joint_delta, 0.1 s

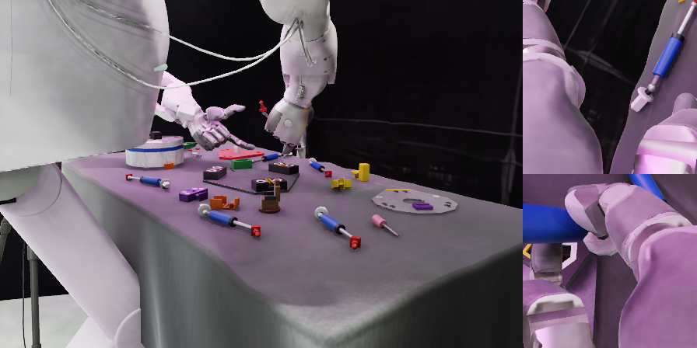R joints 92 -26 -23 71 92 -46 -23, 534 -9 102, 59 74 -34, 69 -24 69, 13, tips -45 -87 191, -45 -108 193, -27 -78 95, -8 -80 90, 11 -87 79. L joints 64 -57 0 87 12 0 -13, 477 130 114, 21 -97 8, 23 -4 -97, 95, tips -65 40 193, -69 156 194, -30 81 94, -8 84 90, 10 90 79. Camera -225 -891 267, 58 78 -22, 80 -60 0

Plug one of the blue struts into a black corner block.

R449536540468574507507487i500500500
